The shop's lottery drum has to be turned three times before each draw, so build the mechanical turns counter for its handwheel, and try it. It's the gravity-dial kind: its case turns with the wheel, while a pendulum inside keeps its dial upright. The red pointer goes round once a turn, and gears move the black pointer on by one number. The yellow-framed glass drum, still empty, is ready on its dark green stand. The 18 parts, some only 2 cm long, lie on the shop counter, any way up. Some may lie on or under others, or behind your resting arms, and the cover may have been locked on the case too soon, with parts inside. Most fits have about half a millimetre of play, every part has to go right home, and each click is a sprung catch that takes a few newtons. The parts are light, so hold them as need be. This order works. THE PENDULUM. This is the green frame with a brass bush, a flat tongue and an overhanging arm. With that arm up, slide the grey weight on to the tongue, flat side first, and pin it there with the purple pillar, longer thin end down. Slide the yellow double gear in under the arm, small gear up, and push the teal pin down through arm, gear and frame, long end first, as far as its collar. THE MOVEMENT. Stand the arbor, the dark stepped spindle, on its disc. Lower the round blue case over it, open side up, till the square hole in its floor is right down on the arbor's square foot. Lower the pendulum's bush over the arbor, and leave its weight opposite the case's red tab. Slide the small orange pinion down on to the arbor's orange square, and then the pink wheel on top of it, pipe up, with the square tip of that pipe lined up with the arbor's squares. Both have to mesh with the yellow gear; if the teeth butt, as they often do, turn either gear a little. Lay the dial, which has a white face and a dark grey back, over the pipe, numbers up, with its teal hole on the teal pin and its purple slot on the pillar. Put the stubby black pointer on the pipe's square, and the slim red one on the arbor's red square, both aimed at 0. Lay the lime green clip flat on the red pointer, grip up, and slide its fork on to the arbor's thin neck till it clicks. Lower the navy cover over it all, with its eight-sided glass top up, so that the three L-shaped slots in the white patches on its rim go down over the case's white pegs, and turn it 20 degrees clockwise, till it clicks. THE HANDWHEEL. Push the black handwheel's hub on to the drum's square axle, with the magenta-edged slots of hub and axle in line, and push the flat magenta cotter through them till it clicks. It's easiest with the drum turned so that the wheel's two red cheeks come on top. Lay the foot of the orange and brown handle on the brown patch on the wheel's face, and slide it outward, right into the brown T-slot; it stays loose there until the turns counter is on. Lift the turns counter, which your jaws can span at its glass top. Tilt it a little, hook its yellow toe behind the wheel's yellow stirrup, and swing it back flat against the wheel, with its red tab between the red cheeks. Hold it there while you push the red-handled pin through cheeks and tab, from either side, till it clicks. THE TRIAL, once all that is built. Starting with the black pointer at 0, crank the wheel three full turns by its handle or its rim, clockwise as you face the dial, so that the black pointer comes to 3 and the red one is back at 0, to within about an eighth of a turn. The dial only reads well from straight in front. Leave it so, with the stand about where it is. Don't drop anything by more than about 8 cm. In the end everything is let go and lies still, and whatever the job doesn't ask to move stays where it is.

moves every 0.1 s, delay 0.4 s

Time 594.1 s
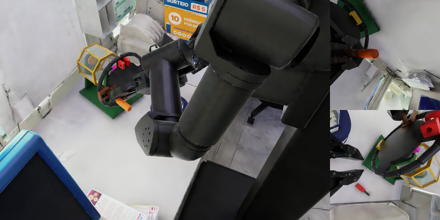C550 R485697444431572510514500599026e586612490 L454679410415553504452427451014e508629334

L496500495
L494499494
L493499492
L492499490
L490499488
L500500500500500500490
L500500500
